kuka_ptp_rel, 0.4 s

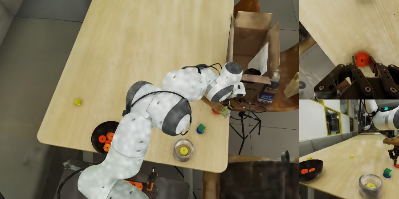R joints -16 37 -16 -100 14 136 -9, 575 -335 15, 0 0 -100, 50 87 0, 36. Camera -206 -173 1297, 51 12 -85, 23 -97 0

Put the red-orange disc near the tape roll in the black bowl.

PTP_REL {A1 4.08, A2 -13.78, A3 -1.09, A4 -11.03, A5 -4.73, A6 -1.89, A7 -0.57}
GRIP(0.0)
